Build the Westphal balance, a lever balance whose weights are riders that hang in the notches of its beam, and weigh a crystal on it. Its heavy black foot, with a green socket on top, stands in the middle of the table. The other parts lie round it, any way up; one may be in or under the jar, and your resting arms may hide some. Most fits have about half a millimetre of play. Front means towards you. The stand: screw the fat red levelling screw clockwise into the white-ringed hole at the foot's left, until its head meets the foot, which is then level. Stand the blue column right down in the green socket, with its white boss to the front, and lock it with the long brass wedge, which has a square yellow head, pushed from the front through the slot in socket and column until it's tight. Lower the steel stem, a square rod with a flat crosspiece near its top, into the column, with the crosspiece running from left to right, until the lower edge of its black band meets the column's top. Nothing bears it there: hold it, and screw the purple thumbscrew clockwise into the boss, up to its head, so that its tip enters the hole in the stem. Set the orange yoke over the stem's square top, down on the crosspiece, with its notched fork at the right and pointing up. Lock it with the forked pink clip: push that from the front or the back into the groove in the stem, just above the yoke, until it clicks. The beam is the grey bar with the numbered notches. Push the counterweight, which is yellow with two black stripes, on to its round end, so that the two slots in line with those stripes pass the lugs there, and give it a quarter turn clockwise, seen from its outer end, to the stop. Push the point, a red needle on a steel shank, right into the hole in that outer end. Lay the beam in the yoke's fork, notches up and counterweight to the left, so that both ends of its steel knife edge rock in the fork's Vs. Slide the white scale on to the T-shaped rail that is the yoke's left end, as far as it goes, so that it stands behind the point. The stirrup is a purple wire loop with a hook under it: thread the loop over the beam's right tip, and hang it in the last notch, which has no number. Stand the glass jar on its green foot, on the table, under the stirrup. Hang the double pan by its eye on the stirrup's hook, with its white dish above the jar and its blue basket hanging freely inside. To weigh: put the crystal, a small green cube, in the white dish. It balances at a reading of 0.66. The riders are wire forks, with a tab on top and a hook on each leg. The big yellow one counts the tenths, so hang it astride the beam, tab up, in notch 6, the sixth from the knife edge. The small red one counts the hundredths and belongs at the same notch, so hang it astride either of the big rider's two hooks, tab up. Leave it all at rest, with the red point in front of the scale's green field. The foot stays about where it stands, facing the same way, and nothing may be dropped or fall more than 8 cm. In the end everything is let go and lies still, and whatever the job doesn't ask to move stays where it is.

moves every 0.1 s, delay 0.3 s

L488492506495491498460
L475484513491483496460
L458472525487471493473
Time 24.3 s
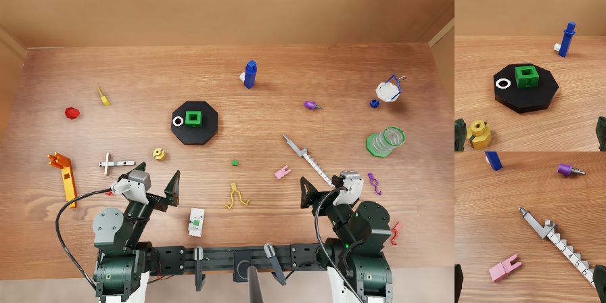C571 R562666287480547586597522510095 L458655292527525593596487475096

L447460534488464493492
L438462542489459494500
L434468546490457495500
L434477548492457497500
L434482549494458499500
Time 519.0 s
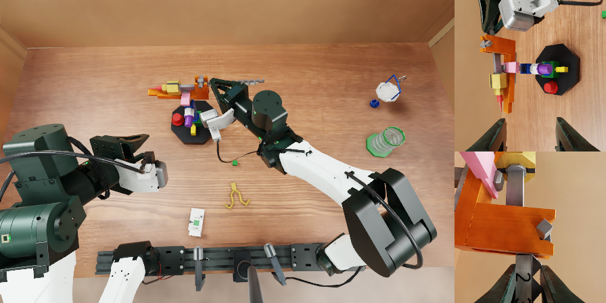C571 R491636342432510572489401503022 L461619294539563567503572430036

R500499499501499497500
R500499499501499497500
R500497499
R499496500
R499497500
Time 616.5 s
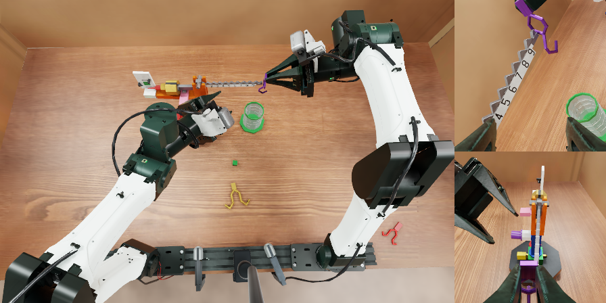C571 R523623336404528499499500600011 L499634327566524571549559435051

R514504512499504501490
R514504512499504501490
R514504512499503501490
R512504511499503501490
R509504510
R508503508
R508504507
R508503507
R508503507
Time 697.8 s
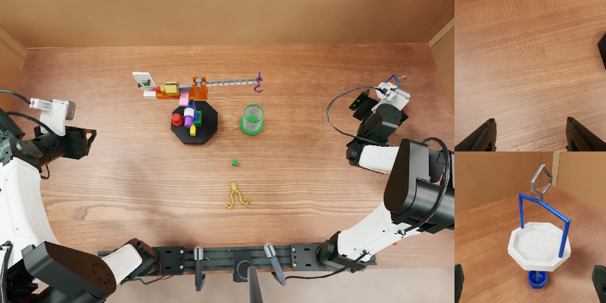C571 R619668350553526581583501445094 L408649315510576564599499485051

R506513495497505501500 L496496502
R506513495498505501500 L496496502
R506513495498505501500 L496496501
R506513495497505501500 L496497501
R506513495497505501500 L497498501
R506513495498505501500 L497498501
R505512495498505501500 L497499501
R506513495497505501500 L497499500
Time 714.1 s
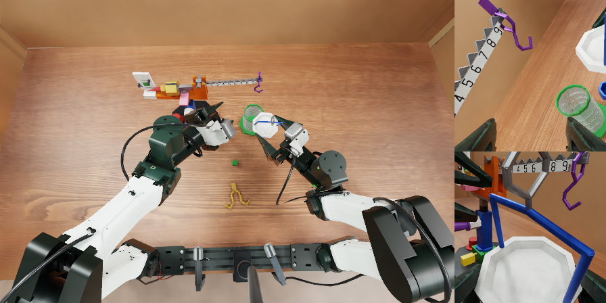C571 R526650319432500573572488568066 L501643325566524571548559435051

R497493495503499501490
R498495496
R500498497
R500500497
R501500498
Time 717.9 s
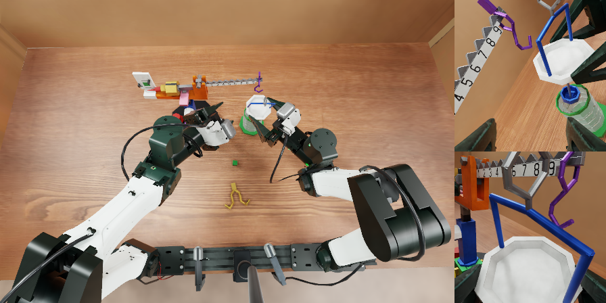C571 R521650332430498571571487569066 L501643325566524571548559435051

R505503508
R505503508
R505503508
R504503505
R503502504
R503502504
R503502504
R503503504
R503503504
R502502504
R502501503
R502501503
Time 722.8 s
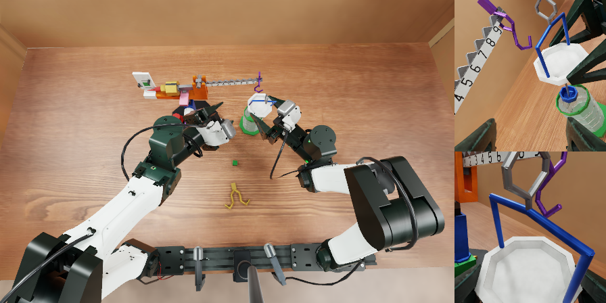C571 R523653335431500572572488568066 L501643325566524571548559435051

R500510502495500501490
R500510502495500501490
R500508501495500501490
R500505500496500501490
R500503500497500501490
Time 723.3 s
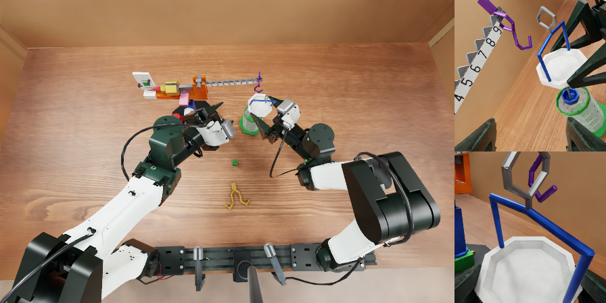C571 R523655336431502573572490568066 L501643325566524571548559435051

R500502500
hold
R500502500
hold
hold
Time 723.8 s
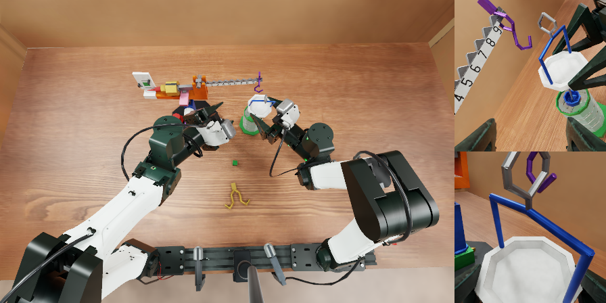C571 R523657336431504573572491569066 L501643325566524571548559435051

hold
R500501502496500501490
R500501504494500501490
R500498503496500501490
R500491501
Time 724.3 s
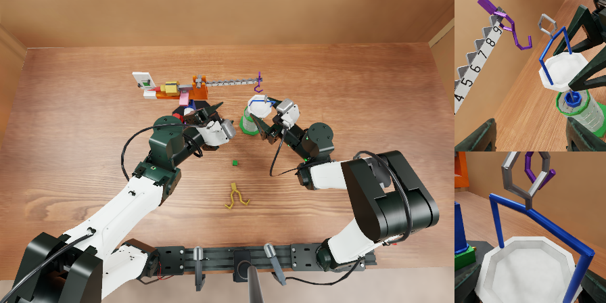C571 R523658337431505573572493569066 L501643325566524571548559435051

R499489499
R499489499503499501490
R499489499503499501490
R499489499503499500490
R500489499503500500490
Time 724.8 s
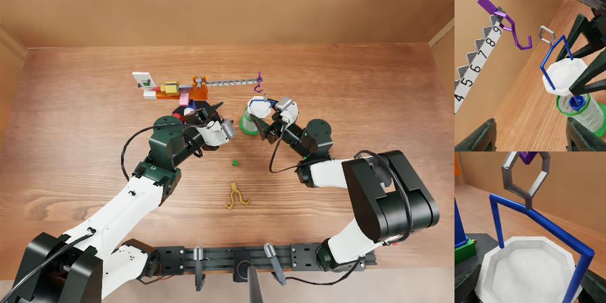C571 R523660338432510572573498569066 L501643325566524571548559435051

R500489499503500501490
R500488499504500501490
R500488499504500501490
R500488499504500500490
R500488499504500500490
R500488499504500501490
R500488499504500501490
R500488499504500500490
R500488499503500500490
R500488499504500500490
R500488499504500501490
R500488499504500501490
R500488499504500501490
R500488499504500500490
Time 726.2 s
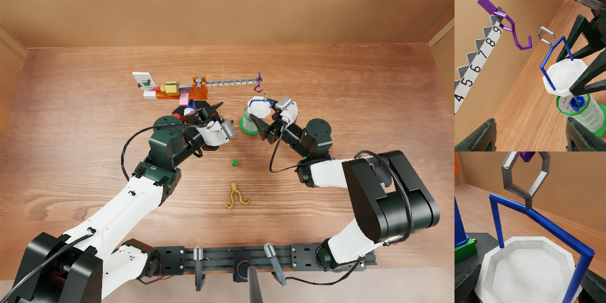C571 R523661338432511572572499569066 L501643325566524571548559435051

R500488499504500500490
R500488499504500501490
R500488499504500501490
R500488499504500500490
R500488499504500500490
R500488499504500501490
R500488499504500501490
R500488499504500500490
R500488499504500500490
R500491499503500500490
R500494500502500500490
R500494500
R500494500
R500494500
R500494500
R500494500
R499494500
R500494500
R500494500
R500495500
R500495499
R500495499
R500495500
R500495500
R500495499
R500495499
R500495499
R500495499
R500495499
R500495500
R500495499
R500495500
R500495500
R500495500
R500495499
R500495499
R500496500
R500497500
R500494499
R500490499503500501490
R500491499
R500495499
R500497499
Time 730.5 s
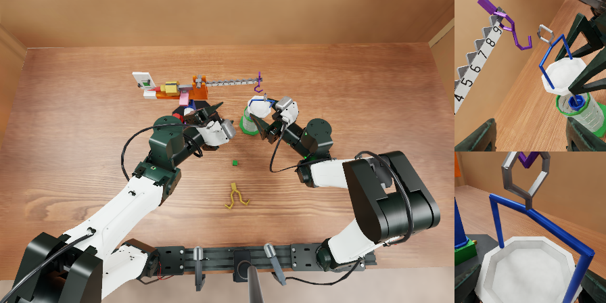C571 R523660338432510572572498569066 L501643325566524571548559435051

R500498499
R500498499
R500498499
R500498499
R500498499
R500498499
R500498499
hold
R500500501498500500490
R500501503495500500490
R500501504493500500490
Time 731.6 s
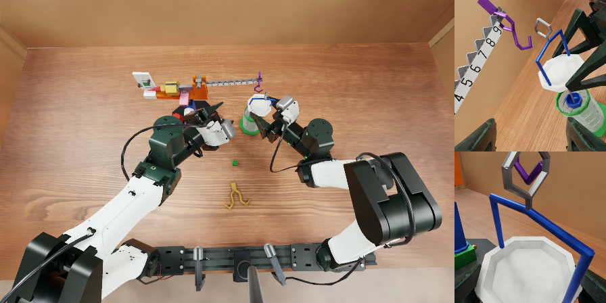C571 R523658338432508572573497569066 L501643325566524571548559435051

R500498506494500500490
R500496507494500501490
R499497507494499501490
R499497505496499501490
R499497503
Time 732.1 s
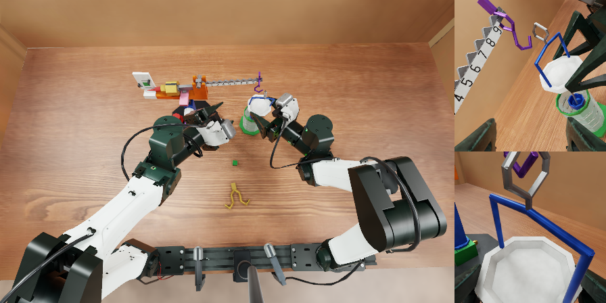C571 R523659338432514572573501569066 L501643325566524571548559435051

R499498502
R499498501
R499498501
R499499501
R499499501
R499499501
R499499501
R499499501
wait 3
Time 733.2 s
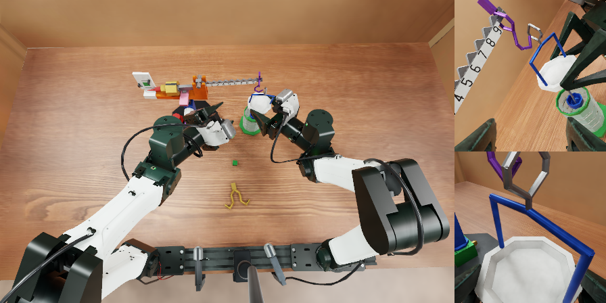C571 R523659340432517571573504569066 L501643325566524571548559435051

hold
hold
R499500501500501498490
R498500501500501497490
R497498501501501495490
R496497501502501494490
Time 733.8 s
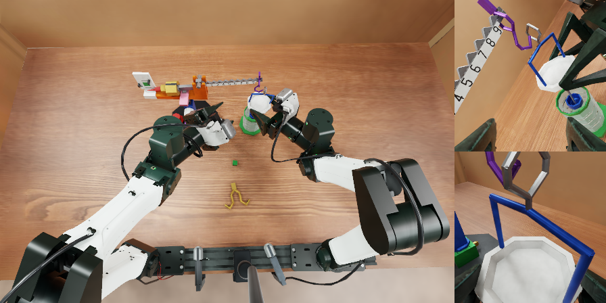C571 R523659340431517571572505569066 L501643325566524571548559435051

R496497501503501495490
R497497501503501496490
R496499500502501497490
R496499500502501498490
R496499500502500498490
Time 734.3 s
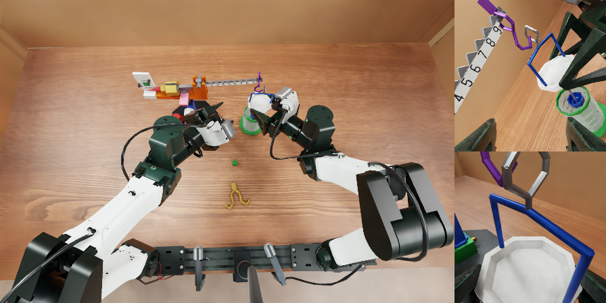C571 R523659340432521570573504569066 L501643325566524571548559435051

R495499499502500498490
R495499499502500498490
R495499499502500498490
R495499499
R495499499
R496499500
hold
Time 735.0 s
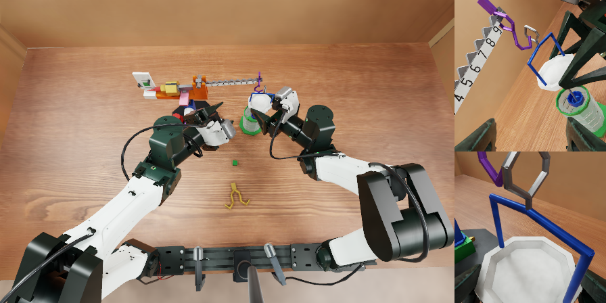C571 R524659340433522571573504568066 L501643325566524571548559435051

hold
hold
hold
hold
hold
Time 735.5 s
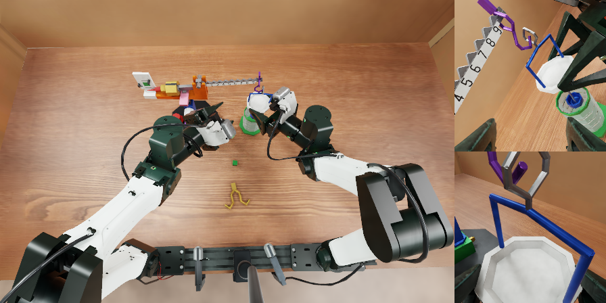C571 R523658340433521571573502568066 L501643325566524571548559435051

hold
R499503500500500499490
R497504500500500498490
R498504500
R499504500
R501504500
R500504500
R500504500
R500503500
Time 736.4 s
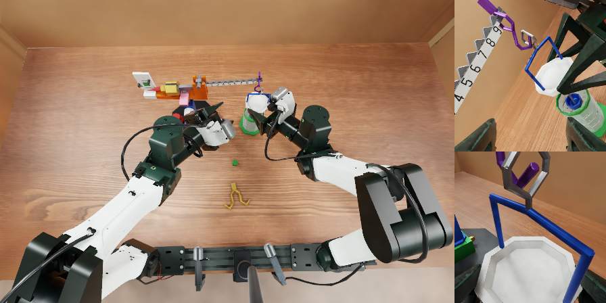C571 R522658340433522571573500568066 L501643325566524571548559435051

R500504500
R500504500
R500503500
R500503500
R500503500
R500503500
R500503500
R500503500
R500503500
R500503500
R500503500
R500503500
R500503500
R500503500
R500503500
R500503500
R500503500
R500503500
R500503500
R500503500
R500503500
R500502500
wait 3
R499503500500500498490
R497505500501500497490
R497504500501500497490
R499503501
hold
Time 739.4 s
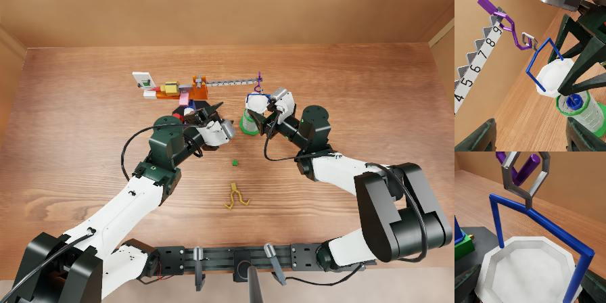C571 R522659340434523571573499568066 L501643325566524571548559435051

hold
hold
hold
R500502500499500500490
R499504499498500501490
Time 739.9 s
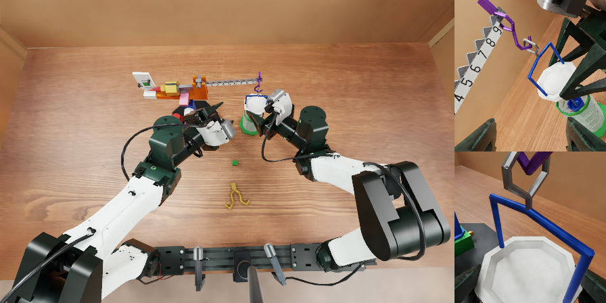C571 R521660340434524571573497568066 L501643325566524571548559435051

R499503499
R499503499
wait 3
R499502498
R498504498498500502490
R499504498
R500503498
hold
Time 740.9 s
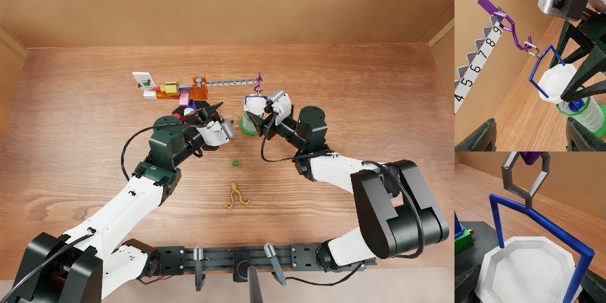C571 R521662340434525571573498569066 L501643325566524571548559435051

hold
hold
R500502498
R500502498
R501503498
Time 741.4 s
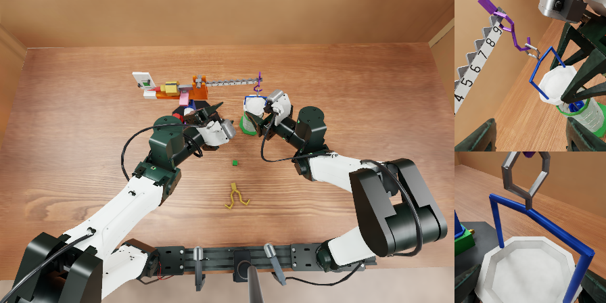C571 R520662340434524571573499569066 L501643325566524571548559435051

R501503498
R500503498
R500503498
R501503498
R500503498
R500503498
R501503498
R500503498
R500503498
R501503498
R501503498
R500503498
R501503498
R501503498
R500503498
R501503498
R501503498
R501503498
R501503498
R500503498
R500503498
R501503498
R501503498
R501503498
R501503498
R501503498
R501503498
R501502499
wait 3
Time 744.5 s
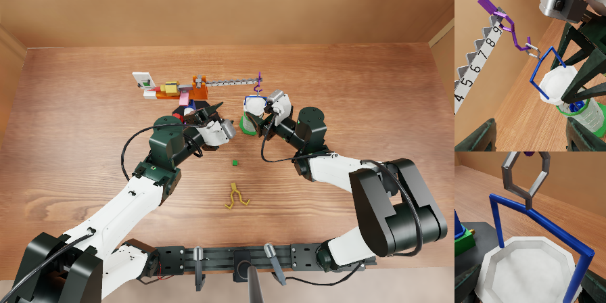C571 R520662340434524571573500568066 L501643325566524571548559435051

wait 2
R500501500500500500528
R500501500500500500528
R500501500500500500518
hold
R500502499
R500502499
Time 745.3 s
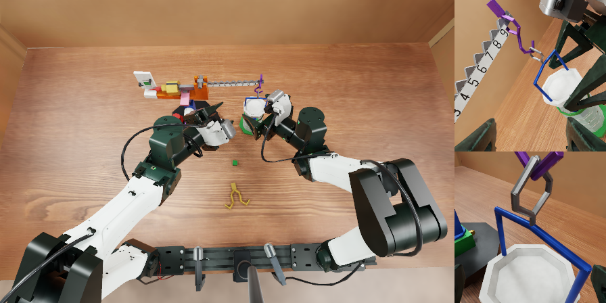C571 R520662340434524571573500568092 L501643325566524571548559435051

R500502499
R500502499
R500502499
R500502499
R502502498
R503501497
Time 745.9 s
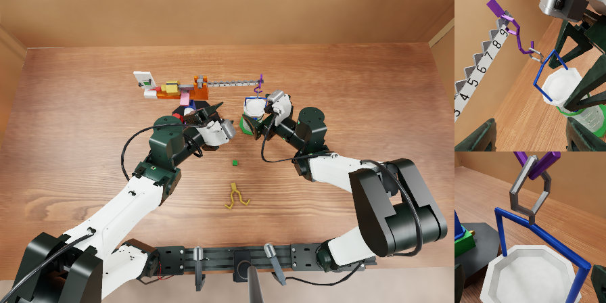C571 R520662340434524571573500568092 L501643325566524571548559435051

R503500497
R502497499
R502495500
R502495500
R501495500
R501495500
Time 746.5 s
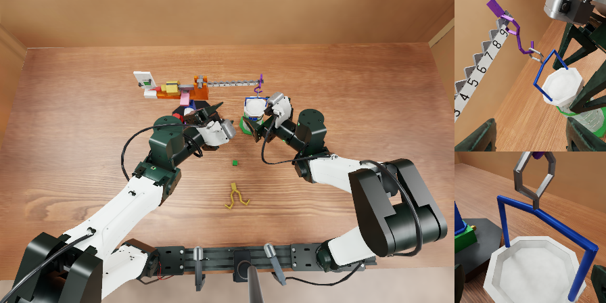C571 R521663339434525570573500568092 L501643325566524571548559435051

R501495501
R501495501
R501495501
R501495501
R501495501
R501495500
R501495500
R500495500
R500495500
R500495500
R500495500
R500495500
R500495500
R500495500
R500495500
R500495500
R500497500
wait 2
R505498495
R509497491
R511496489
R508499492
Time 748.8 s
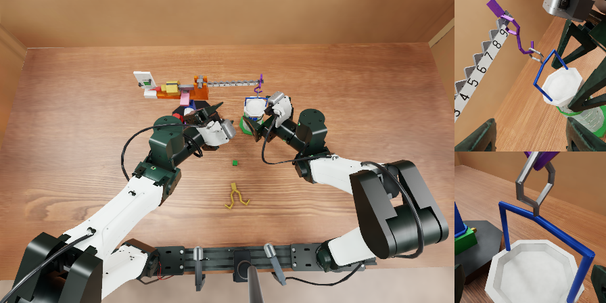C571 R521662339434524571573500568092 L501643325566524571548559435051

R507502493
R507503493
R508502492
R508501492
R508502493
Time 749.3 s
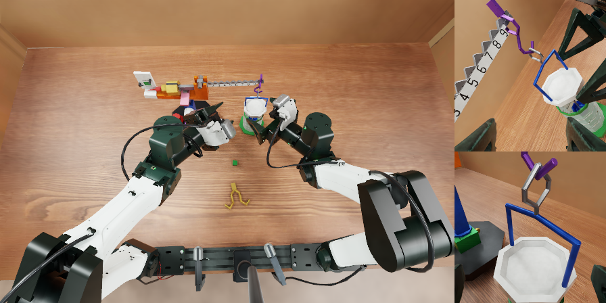C571 R523660335434523571573500568092 L501643325566524571548559435051

R507503493
R505503495
R503504497
R503504499
R503504499
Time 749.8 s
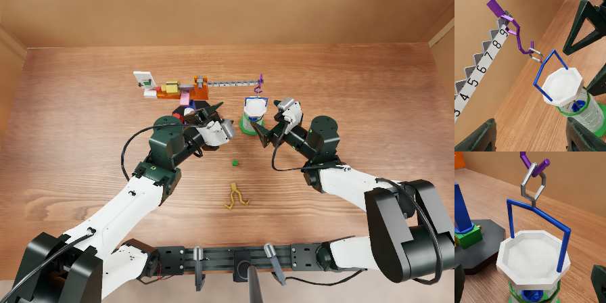C571 R526659333434523571573500568092 L501643325566524571548559435051

R503505499
R502504499
R502504499
R502504499
R502504499
R502504499
R502503499
R502503499
R501502499
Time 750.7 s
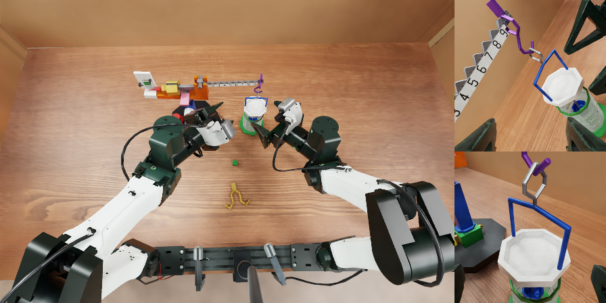C571 R526659333433523571573500568092 L501643325566524571548559435051

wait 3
R515502497495504498500 L503506496495501508508
R530503495491508495500 L506513491490502516508
R550500493488513492500 L510512488488503526500
R560497493487516489500 L513502490490504531500
R567494495486518487500 L513502492491505535500
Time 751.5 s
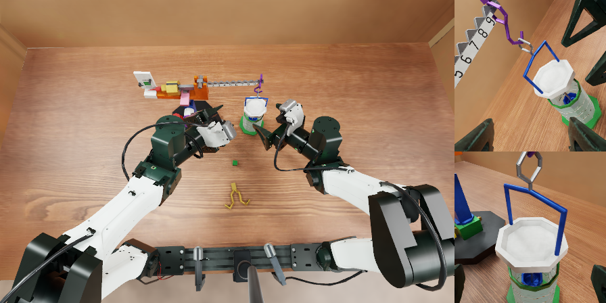C571 R529662331435530570574503567092 L501649323565535568544555429057

R569489500488519486500 L512508495490505538500
R571484505490519485500 L510519495487504540500
R572485504490518483500 L509523495486504540500
R564488504491516484500 L510522496487504540500
R557488505492513485500 L511522496486504539500
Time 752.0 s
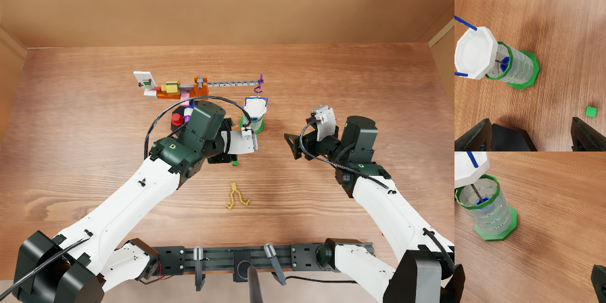C571 R555667323458560568588511545092 L507658312543579543512542410059

R537489508497508489500 L512523495486504539500
R521492510500504492500 L512525495486504537500
R509496509500501495500 L506530501492502526500
R506497508500501497500 L501535506497500515500
R505496509 L495522506500498508500
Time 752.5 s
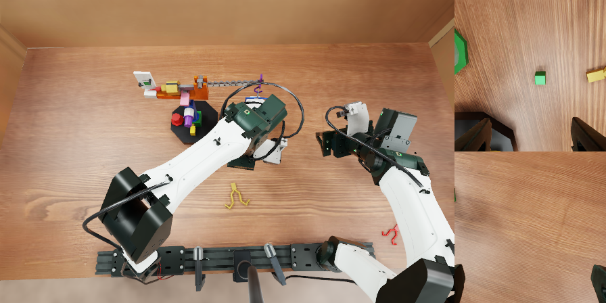C571 R576664321480575563596503527092 L511669304492599511485509402059

R505496509 L496509506502498504500
R505496509 L497503506502498503500
R505495509 L497502505502499502500
R505495509 L498502505
R505495509 L498502504
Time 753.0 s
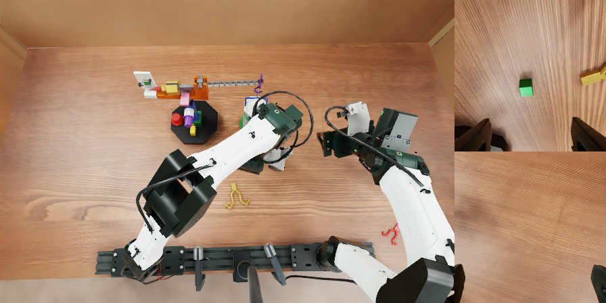C571 R576665321481575563596502527092 L512678303475597504482499402059

R505495508 L498502504
R505495508 L498502504
R504497506 L498503504
R503498506 L499503503
R503498505 L499502502
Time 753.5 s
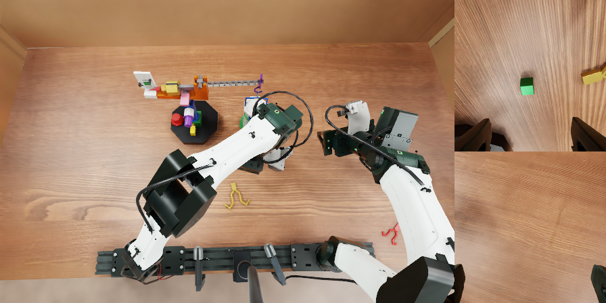C571 R577664322481575563596501527092 L512678303474597504482500402059

R503497505 L499502502
R503497505 L499503502
R503497506 L500503501
R503497506 L500503501
R503497506 L499503501
R503497505 L499503502
R503497505 L499503502
R502498504 L499503501
R502498504 L500503501
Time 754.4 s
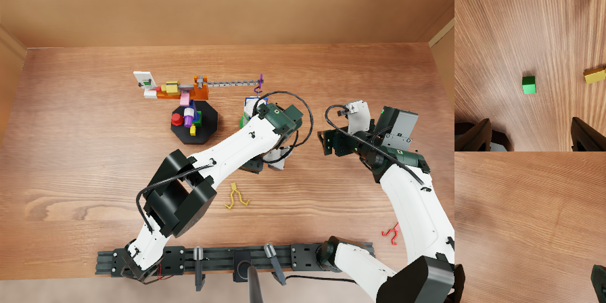C571 R577664322482575563596501527092 L512678304474596505482500402059

R502498504 L500503501
R502498504 L499503501
R502498503 L499503502
R502498503 L499503502
R501499503 L499503501
R501499502 L499503501
R501499502 L496511503499495501500
R501498502 L493519504499492501500
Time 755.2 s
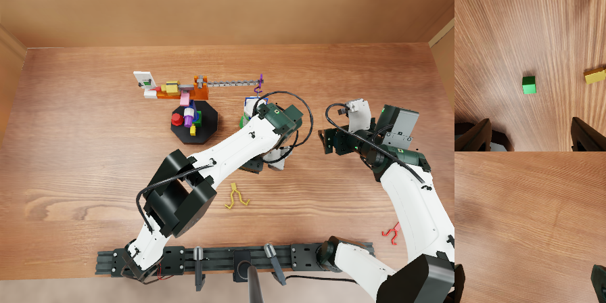C571 R577664323482575563596500527092 L512678304474596505482501402059

R501498502 L493519502499493502500
R501498502 L489522500497493503500
R501499502 L488522499497493503500
R501499502 L488523499497493502500
R501499502 L488521498497493503500
R500499502 L489518497497495502500
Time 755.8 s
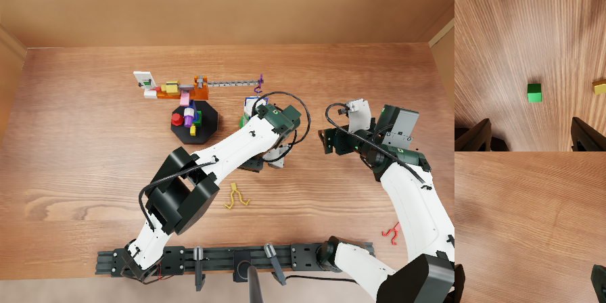C571 R577664323482575563596500527092 L512682305474596505487502401059

R500499502 L490517497497496502500
L490516497497497502500
L491516497497498502500
L491517496497498502500
L491515495497498502500
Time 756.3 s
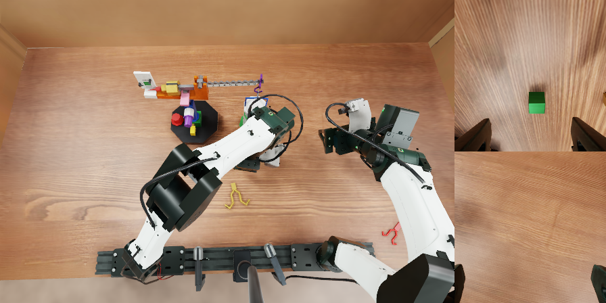C571 R577664323483575563596500526092 L510687306474596504492502400059

L492512496497498502500
L493509496497498502500
L493508497497498502500
L493508497497498502500
L493508497497498502500
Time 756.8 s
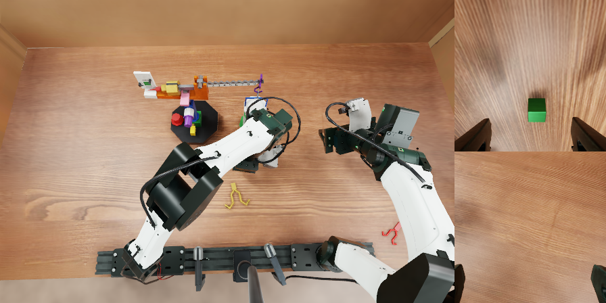C571 R578664323483575563596500526092 L509689306473596504492502400059

L494508497497498502500
L494508497498498502500
L495507497
L496505497
L496504497
L496504497
L496504497
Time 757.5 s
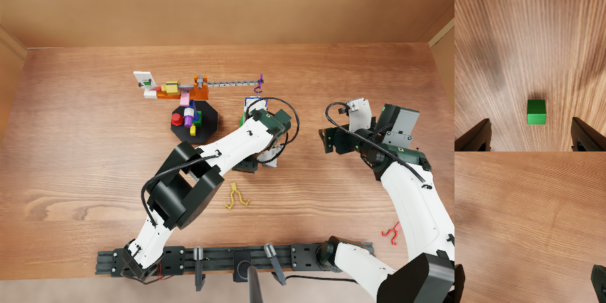C571 R578664323483575563597500526092 L508690306473596503493501400059

L496504497
L496504497
L496504497
L497504498
L498503499
L499502499
L499502499
L499502499
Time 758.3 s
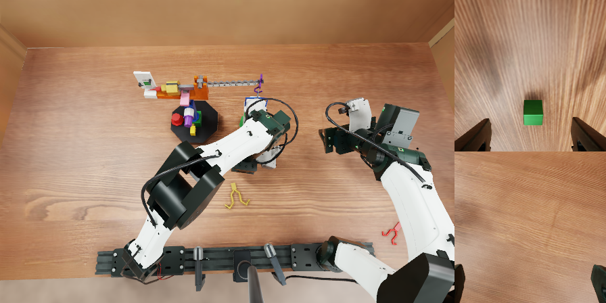C571 R578664323483575563597500526092 L507691305472596502494501400059

L499502499
L499502500
hold
L498504500
L498506500
L498507500
L498507500
L498508500
L498508500
L498505500
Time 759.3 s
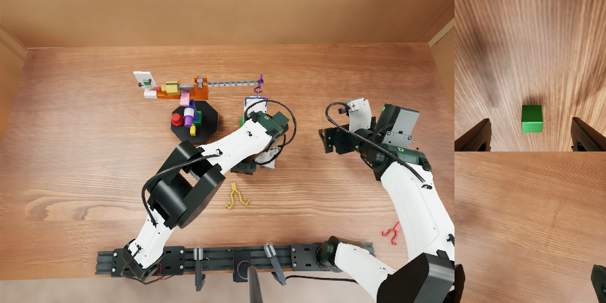C571 R578664323483575563597500526092 L507693305472596502495500400059

L499502500
hold
hold
hold
L500500501499501499460
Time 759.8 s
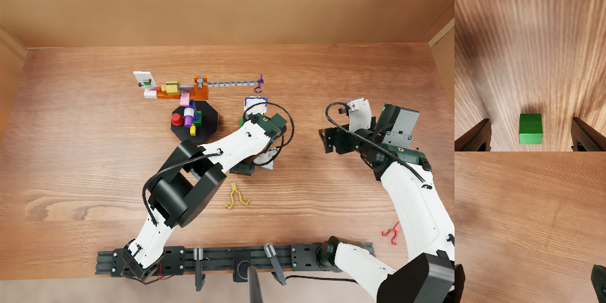C571 R578664323483575563597500526092 L506695305471596501495500400059

L500500501499501500460
L501500500499501500468
L502500500500501499487
L503499501500501499493
L502499500500501499493
L502499500500501499493
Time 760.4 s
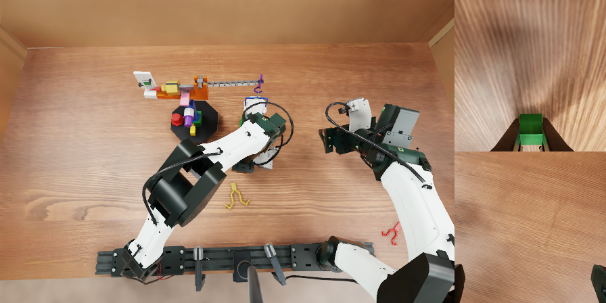C571 R578663323483575563597500526092 L506695305471596501495500400014

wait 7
L502486500
L502472500501500498490
L507459504508491487490
L515447510517483475490
L517440512523475466490
L514444509523470464490
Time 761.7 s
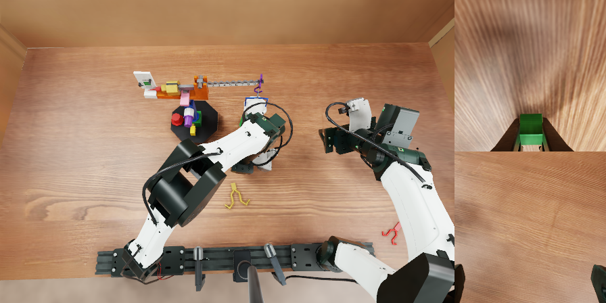C571 R578663323483575563597500526092 L505694304471596500495498400014

L511453504520467464490
L509459501518466463490
L508460502517466462490
L508458503517466462490
L508458504517466461490
